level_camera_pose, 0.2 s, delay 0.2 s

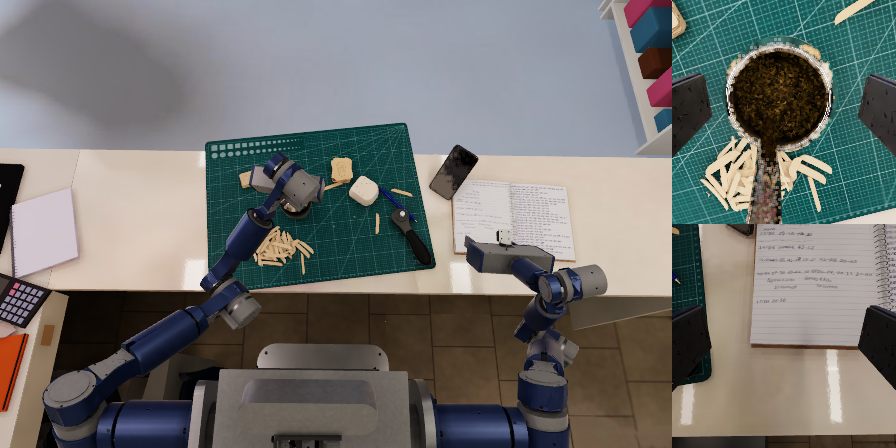R 381 1007 319, -1 84 54, 100 4 -4, 86. L -87 1010 443, 4 97 23, 98 0 -18, 86. Camera 1127, 1 94 34, 100 -2 0
R595752330499584554600504496086 L478752361504597523598500482086

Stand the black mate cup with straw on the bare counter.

R595752330498584554600504496086 L478752361504597523598501482046
